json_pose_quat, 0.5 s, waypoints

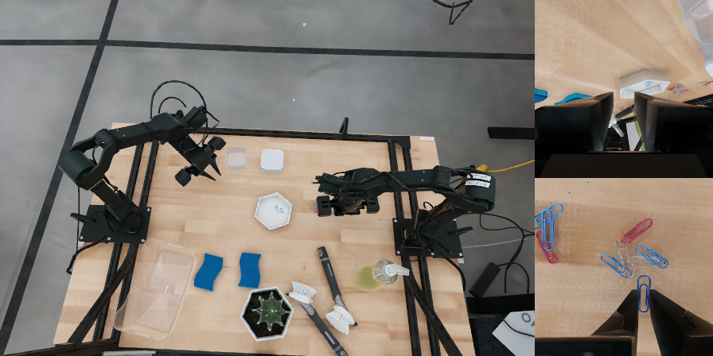R 67 -230 45, -1 -1 -100, 11 -99 1, 7. L 152 186 101, -37 -60 -71, 76 -64 15, 19. Camera -253 18 1052, 39 0 -92, 5 -100 2
{"right": {"position": [0.067, -0.230, 0.045], "rotation": [0.005, 0.998, 0.056, -0.003], "gripper": 0.007}, "left": {"position": [0.152, 0.186, 0.101], "rotation": [0.223, 0.849, 0.363, -0.311], "gripper": 0.019}}

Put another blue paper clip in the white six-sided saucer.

{"right": {"position": [0.065, -0.075, 0.061], "rotation": [0.002, 0.998, -0.057, -0.003], "gripper": 0.000}, "left": {"position": [0.152, 0.186, 0.100], "rotation": [0.223, 0.849, 0.363, -0.312], "gripper": 0.020}}
